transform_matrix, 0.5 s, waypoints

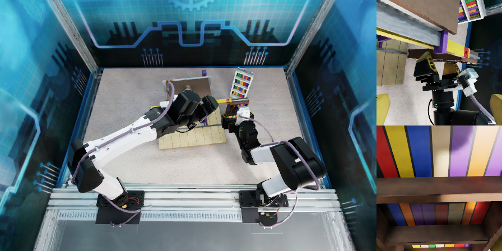R 362 -207 114, 96 11 -26, 11 -99 -1, 84. L 284 -59 260, 54 -58 -61, 17 -63 76, 92. Camera -152 -7 942, 48 2 -88, 0 -100 -2
right matrix: 0.256 0.112 0.960 0.362 0.023 -0.994 0.110 -0.207 0.966 -0.006 -0.257 0.114; gripper: 0.084
left matrix: 0.821 0.174 0.544 0.284 0.518 -0.628 -0.581 -0.059 0.241 0.758 -0.606 0.260; gripper: 0.092

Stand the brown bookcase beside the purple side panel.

right matrix: 0.256 0.103 0.961 0.362 0.021 -0.995 0.101 -0.199 0.966 -0.006 -0.257 0.115; gripper: 0.043
left matrix: 0.820 0.174 0.545 0.284 0.519 -0.627 -0.581 -0.059 0.241 0.759 -0.605 0.261; gripper: 0.093
